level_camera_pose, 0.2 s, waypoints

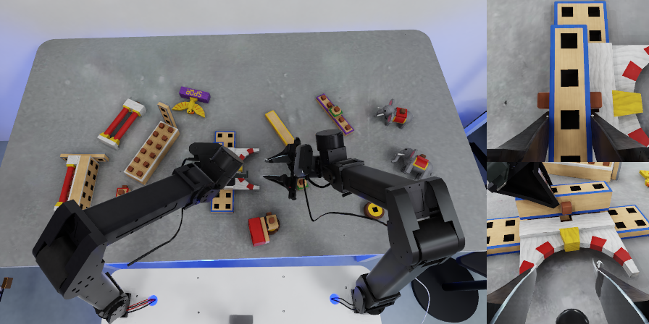R 65 779 327, -90 41 13, 16 3 99, 46. L -75 788 328, 2 83 56, 100 -1 -1, 31. Camera 847, 0 91 41, 100 0 0
R516695332410541513516503599046 L481697332502583556600499499031

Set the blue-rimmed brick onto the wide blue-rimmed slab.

R517695332410541513516503599046 L481697332501583556600499499000
